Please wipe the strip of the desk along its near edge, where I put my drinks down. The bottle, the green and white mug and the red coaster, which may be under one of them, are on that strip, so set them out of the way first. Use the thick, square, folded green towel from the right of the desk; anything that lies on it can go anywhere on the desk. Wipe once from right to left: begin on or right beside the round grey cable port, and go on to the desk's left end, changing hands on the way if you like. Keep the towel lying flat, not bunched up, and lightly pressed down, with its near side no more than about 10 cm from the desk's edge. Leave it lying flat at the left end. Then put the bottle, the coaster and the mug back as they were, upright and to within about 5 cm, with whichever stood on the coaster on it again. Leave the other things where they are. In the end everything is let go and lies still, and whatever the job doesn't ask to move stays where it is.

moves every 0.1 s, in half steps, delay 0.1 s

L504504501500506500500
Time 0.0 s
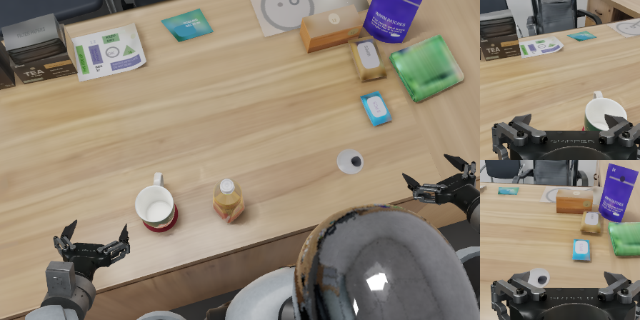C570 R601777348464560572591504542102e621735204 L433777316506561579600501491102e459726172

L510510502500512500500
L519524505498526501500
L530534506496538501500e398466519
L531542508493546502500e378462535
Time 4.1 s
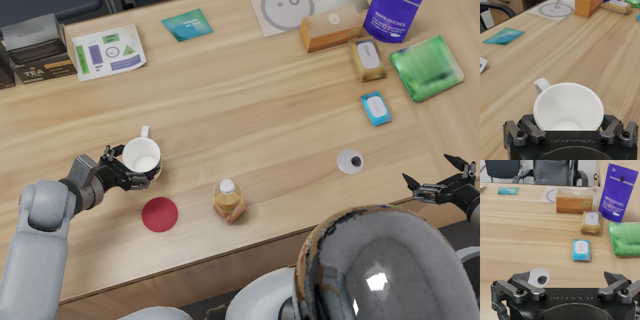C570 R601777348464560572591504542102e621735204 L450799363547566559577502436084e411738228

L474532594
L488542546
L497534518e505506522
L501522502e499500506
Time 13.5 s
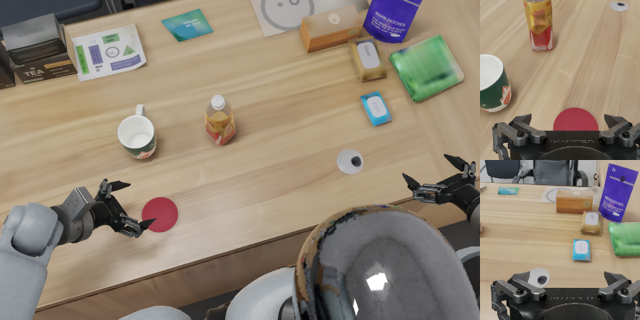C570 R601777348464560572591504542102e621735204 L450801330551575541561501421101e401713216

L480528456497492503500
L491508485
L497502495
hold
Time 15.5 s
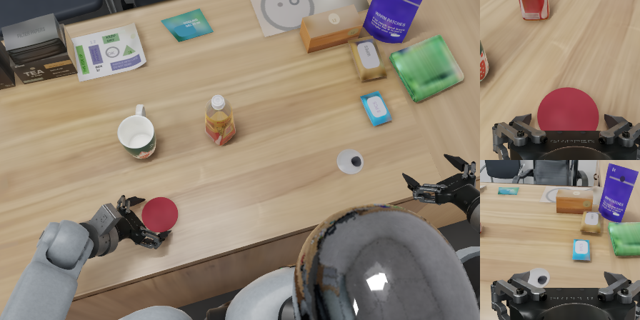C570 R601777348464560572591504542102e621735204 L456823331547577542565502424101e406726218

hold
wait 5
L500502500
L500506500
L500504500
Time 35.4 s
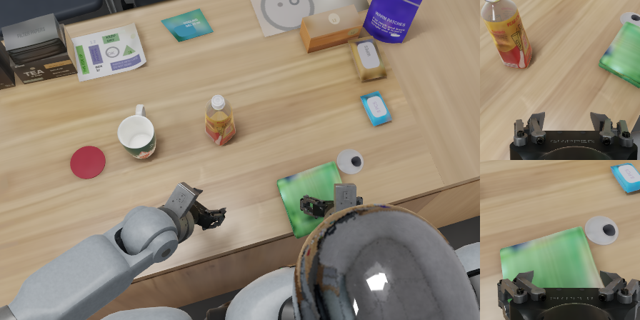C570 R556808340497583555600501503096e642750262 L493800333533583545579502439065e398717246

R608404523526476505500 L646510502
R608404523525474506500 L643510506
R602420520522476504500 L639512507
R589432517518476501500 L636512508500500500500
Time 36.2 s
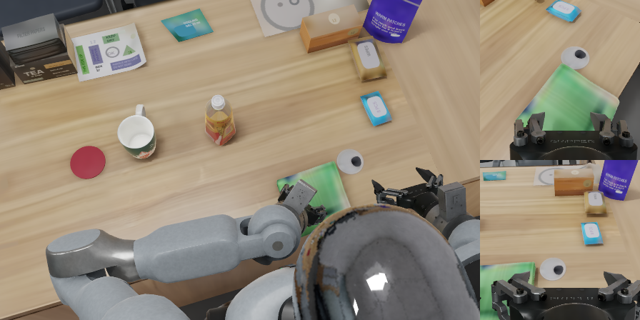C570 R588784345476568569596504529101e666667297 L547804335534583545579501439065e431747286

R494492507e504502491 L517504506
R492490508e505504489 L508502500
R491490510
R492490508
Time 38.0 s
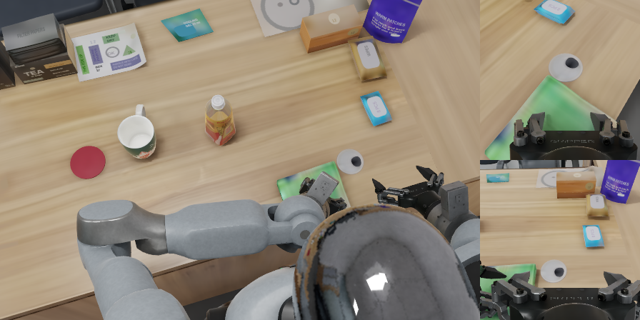C570 R587783345475568569595505530101e665665298 L557815343534582545579501439065e441744299

L499528496e501474527
L474516497
L449512497
L418510498
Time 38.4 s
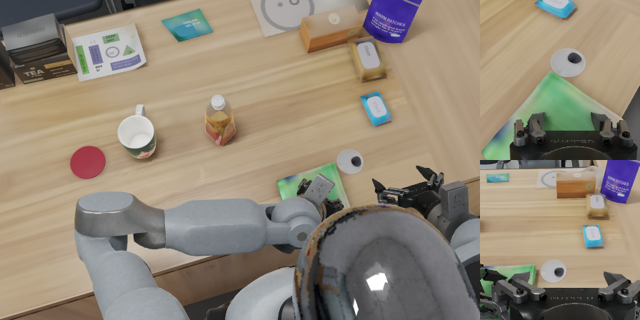C570 R587783345475568569595505530101e665665298 L555818344534582546579501439065e439740301

L403508498500502502500e420448483
L395508498e417440479
L397506498
L400506497
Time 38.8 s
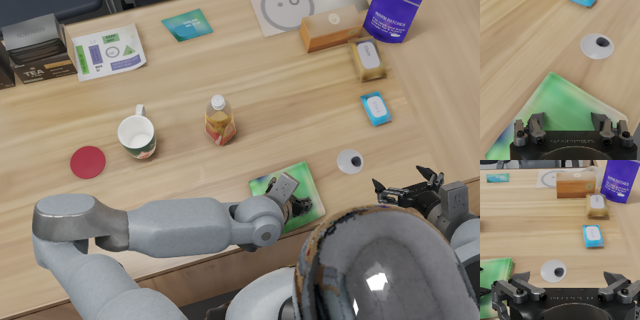C570 R587783345475568569595505530101e665665298 L537818345534582546579501438065e424731297

L398506496498502501500
L396506494
L397506492
L401506483
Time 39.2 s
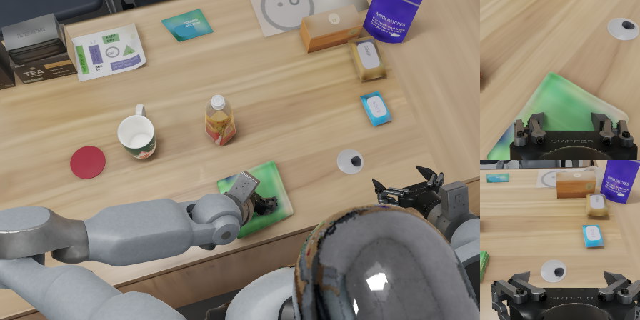C570 R587783345475568569595505530101e665665298 L517819345535582545578501438065e410720287

L401506477
L403506469
L401506466
L404506465
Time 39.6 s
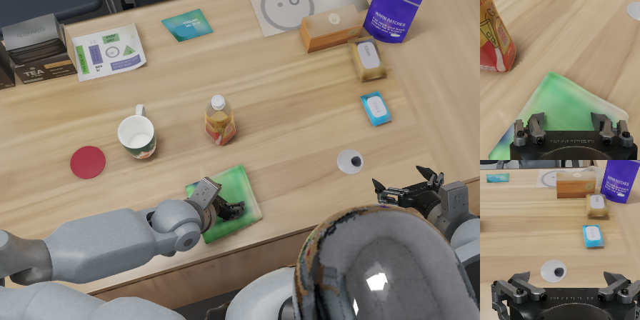C570 R587783345475568569595505530101e665665298 L500819342535582545578502438065e400712276

L404506465e469462413
L404506465e475464413
L402506464
L401506468
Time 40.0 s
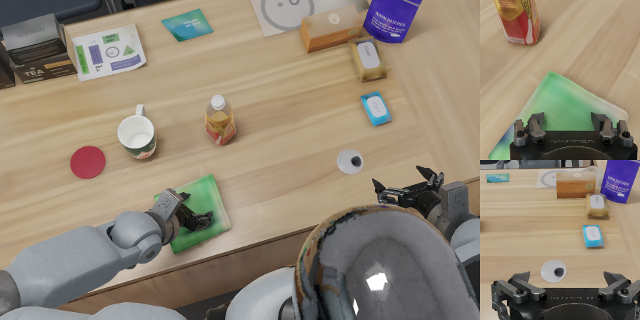C570 R587783345475568569595505530101e665665298 L479818335535582545578501437065e393702258

L401506468
L399506468
L399506468
L397506467
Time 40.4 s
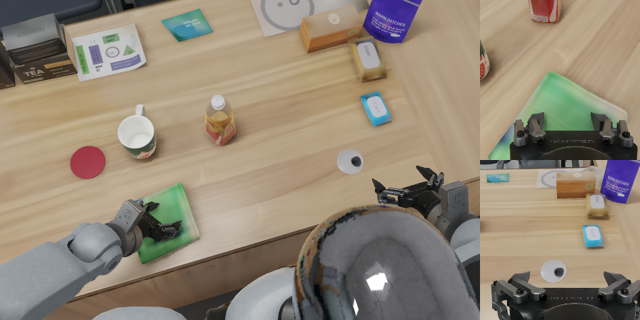C570 R587783345475568569595505530101e665665298 L461819330535582545578501437065e391693245

L398506470
L396506469
L396506469
L394506469
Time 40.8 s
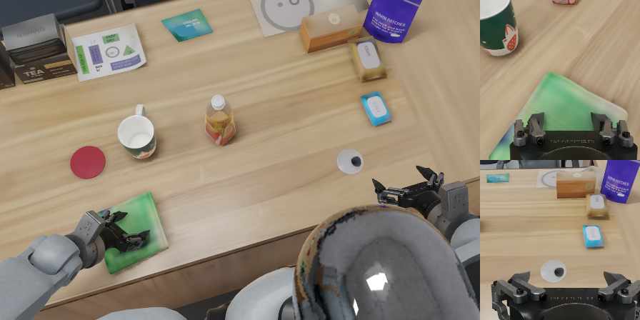C570 R587783345475568569595505530101e665665298 L445819325536582545578501437065e391688237

L394506469
L395506467
L395506465
L395506465
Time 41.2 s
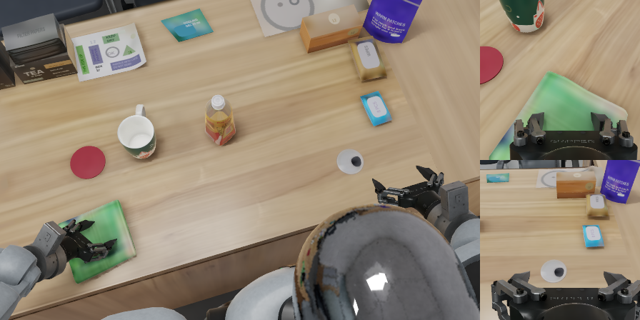C570 R587783345475568569595505530101e665665298 L423819319535582545578501437065e392683231

L395506465
L394506464
L394506462e498494508
L394506462e497496512
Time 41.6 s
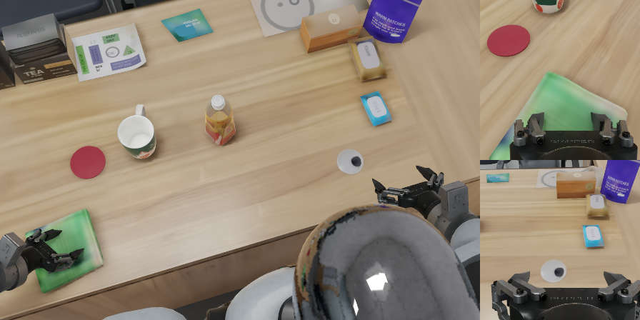C570 R587783345475568569595505530101e665665298 L405819313536582545578501437065e392682229

L395506465
L397506467
L395504467
L419504471
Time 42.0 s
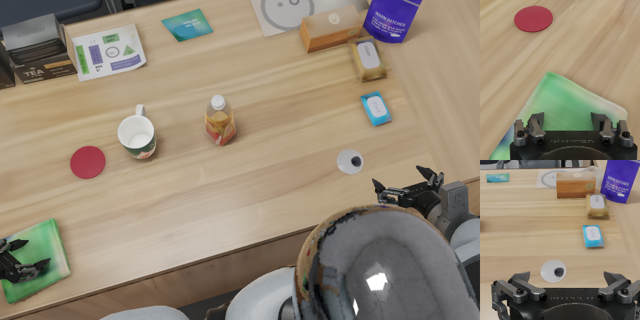C570 R587783345475568569595505530101e665665298 L386819308536582545578501437065e392683232

L440506476
L473504485
L488504491
L498504493
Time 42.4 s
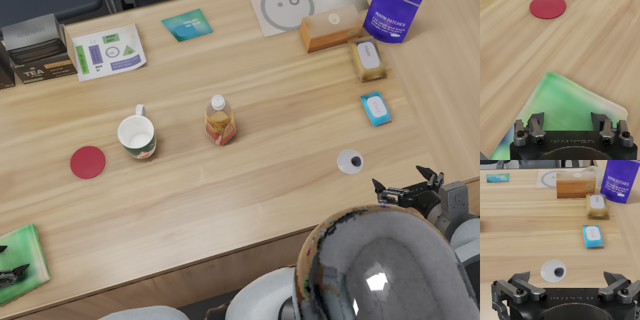C570 R587783345475568569595505530101e665665298 L376819305534582545578502438065e392685233

L500504494
L500504492
L500504492
L501504494
L501502494
L501502496
L501502496
L501502496
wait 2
L502486499
L504472499
L512434519502502499536
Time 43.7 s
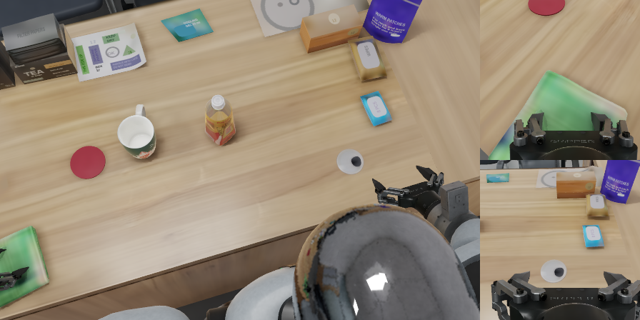C570 R587783345475568569595505530101e665665298 L376819303534583544578501438065e392684233

L520400544506502500536
L534396585511500499527
L554408611509502496509
L568436635512504495500
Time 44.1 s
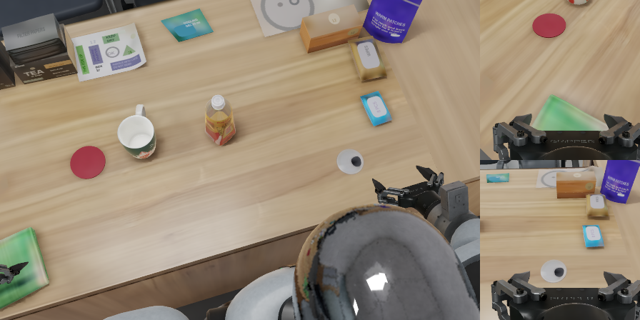C570 R587783345475568569595505530101e665665298 L380803310534583543578500438101e393678226

L563458640512502495500
L566490639510502494500
L561502640511502497500
L551522623509502498500
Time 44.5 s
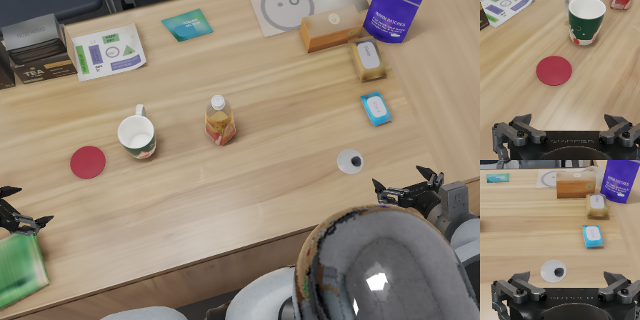C570 R587783345475568569595505530101e665665298 L394799335538580546578500437101e392684232

L542530610509500498500
L524524576507498498500
L512512551e504538526
L495500528e502522507
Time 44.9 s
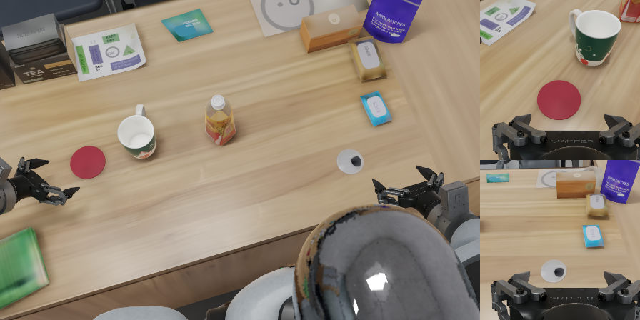C570 R587783345475568569595505530101e665665298 L402806351540578548577500436101e391694244

L499492518
L497488514
L497488514
L499488512
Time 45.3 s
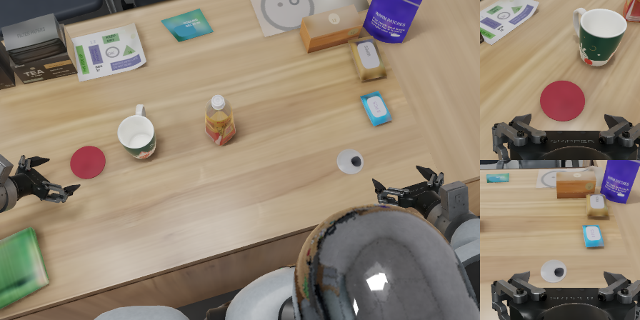C570 R587783345475568569595505530101e665665298 L402807353539578548577500437101e391696245

L499488512
L499490510
L498494508
L499496506
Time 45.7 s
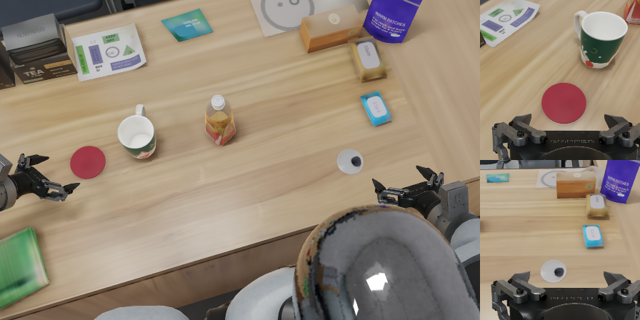C570 R587783345475568569595505530101e665665298 L402806354539578549577501437101e391696245

hold
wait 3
L506512508
L513524516
L527550532
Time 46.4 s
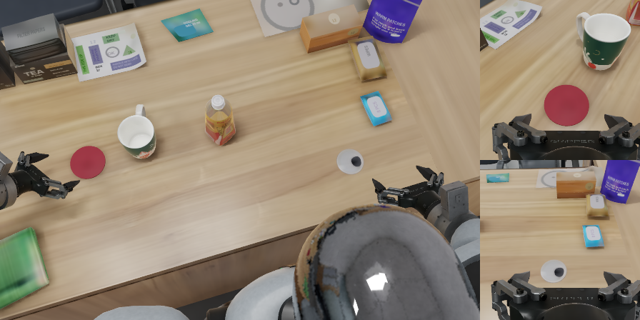C570 R587783345475568569595505530101e665665298 L403807356539577550578501437101e392698246

L533572540
L531570531
L516556519
L500538506
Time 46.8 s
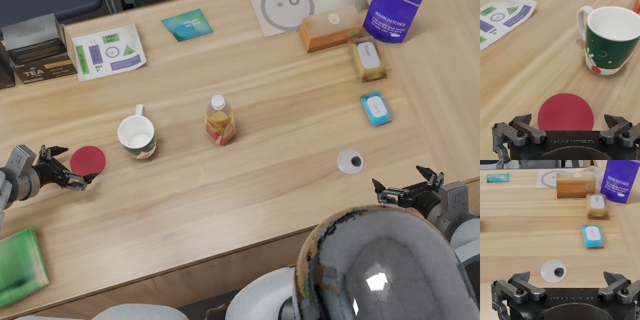C570 R587783345475568569595505530101e665665298 L409817363540577550577501436101e393705254

L502528500
L497520495
L498518493
L498514493500502502472
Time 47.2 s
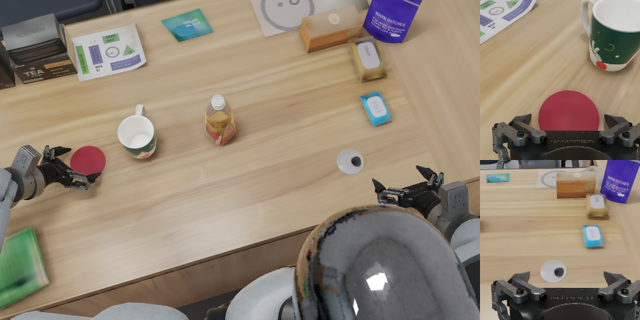C570 R587783345475568569595505530101e665665298 L410822365540577550578501437101e395709257

L500510494498502501472
L500506494498500500479
L500506494498500500488
L500506494498500500488
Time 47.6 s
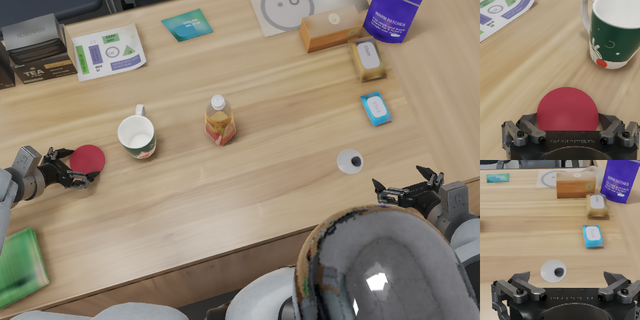C570 R587783345475568569595505530101e665665298 L410823365540577550577502437087e395709257

L500506494498500501488
L501506494
L501504494
L501504494
L501504494
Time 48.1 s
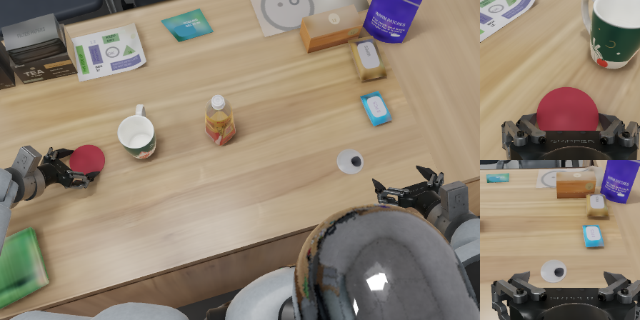C570 R587783345475568569595505530101e665665298 L409823365539577550577502437087e395709257

L501504496
L501504496
L501504496
L499504496
L499504496
L501504496
L501504496
L501504496
L501504496
L501504496
L501488496
L501474496
L527452482
L554434477
L594450456505502497490
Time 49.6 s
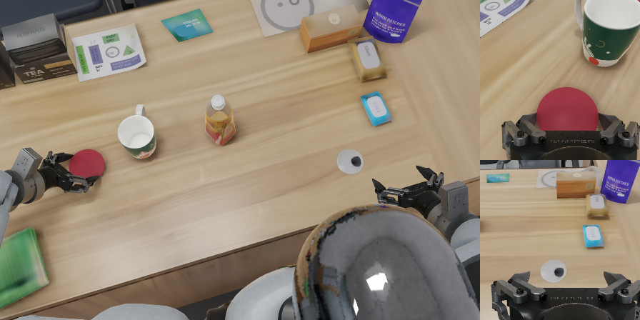C570 R587783345475568569595505530101e665665298 L410821361538579548578501437087e394706254

L621476440505502495490
L633490425503502495490
L629488426
L626486427
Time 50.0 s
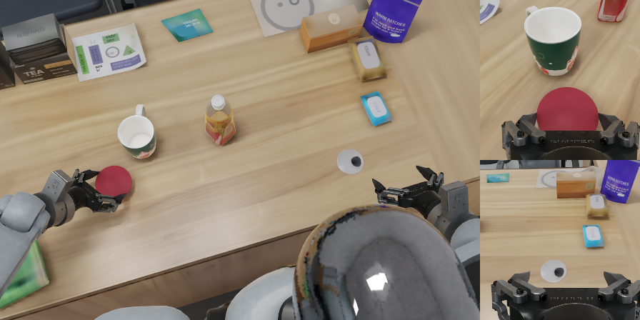C570 R587783345475568569595505530101e665665298 L429816348538578549578502437087e392697243

L626486427
L606504441
L586520456
L544526482
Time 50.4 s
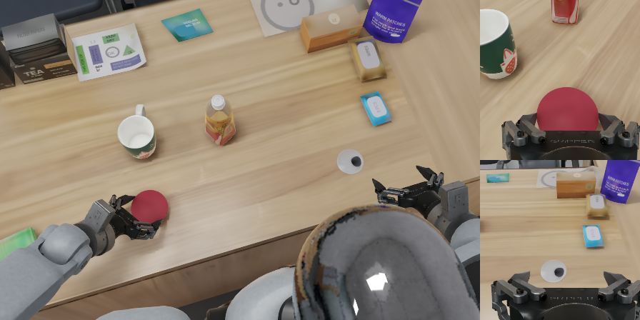C570 R587783345475568569595505530101e665665298 L453818332539578549577502437087e391694239

L516526500
L494516515e504522499
L493510513e503518495
L495502511502498500516
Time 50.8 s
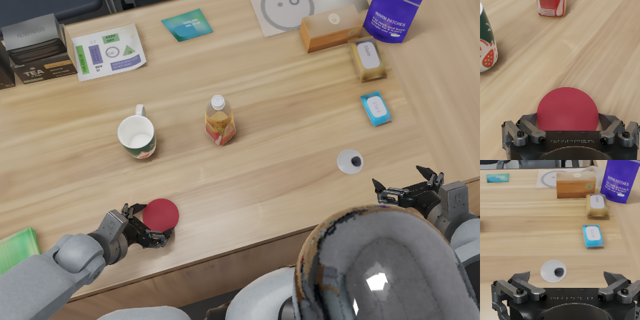C570 R587783345475568569595505530101e665665298 L457823330540578549577501436087e392698240

L494502509502498500516
L492500508500498500513
L496496509
L497494512
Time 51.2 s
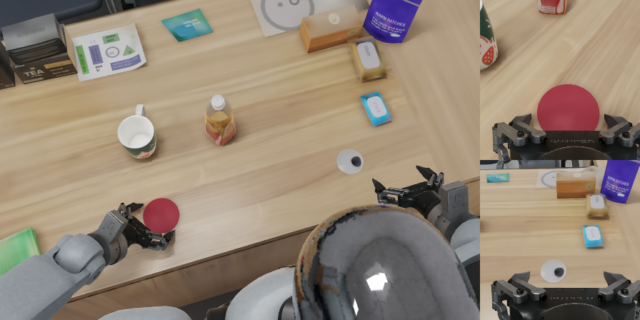C570 R587783345475568569595505530101e665665298 L457824330540578548577501436101e392699240

L497492512
L497494512
L498494508
L499496506
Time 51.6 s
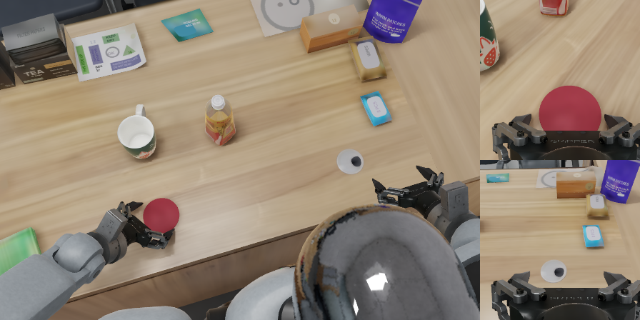C570 R587783345475568569595505530101e665665298 L456824330540578549577501436101e392699240

L501498502
hold
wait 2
L499484498
L497468495
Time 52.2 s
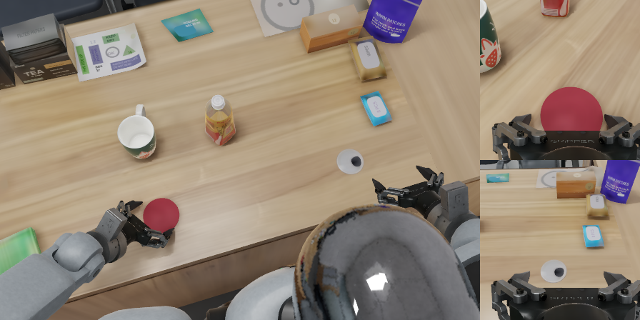C570 R587783345475568569595505530101e665665298 L456823331540578549577501437101e392698240

L497428503502504500500
L502398509502508499500
L519386548508520492500
L538394576510530486500
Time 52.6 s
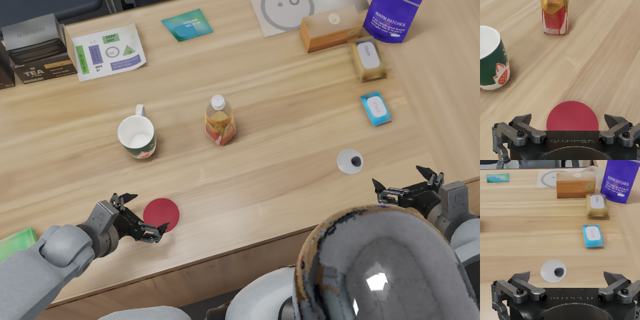C570 R587783345475568569595505530101e665665298 L455811331541577549576501435101e391690236

L537406605511532488500
L533416612511530488500
L538426619511530488500
L535436622511530488500e520596590
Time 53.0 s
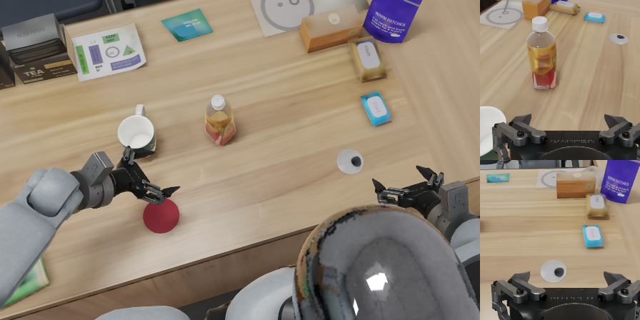C570 R587783345475568569595505530101e665665298 L466789351561568541556499417101e392699245

L533454622511528488500e534598602
L528472617509524488500
L515492585504516493500
L505498559503508497500
